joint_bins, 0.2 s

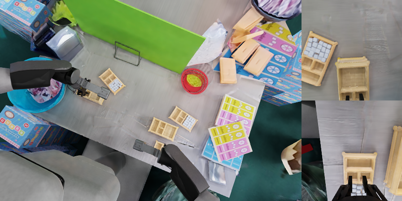R joints 18 67 -73 -120 -10 51 43, 182 -238 35, -1 0 -100, 100 0 -1, 21. L joints -60 56 98 -104 -7 47 -49, 322 227 71, -1 0 -100, -100 1 1, 21. Camera 232 -151 1071, 16 7 -99, 38 -92 0

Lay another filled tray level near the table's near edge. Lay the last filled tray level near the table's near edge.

145 134 138 123 134 132 151 77 115 122 131 131 136 122 112 76
